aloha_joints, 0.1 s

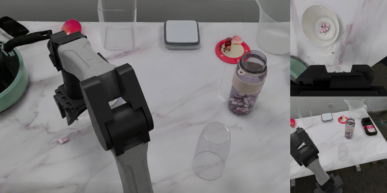R joints 11 108 86 -64 0 80, 347 109 85, 7 1 -100, -93 -35 -7, 25. Camera -285 103 941, 59 -19 -79, -31 -95 0
[0.187, 1.880, 1.499, -1.113, 0.005, 1.398, 0.33]

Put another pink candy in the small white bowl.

[0.199, 1.928, 1.461, -1.074, 0.001, 1.470, 0.33]
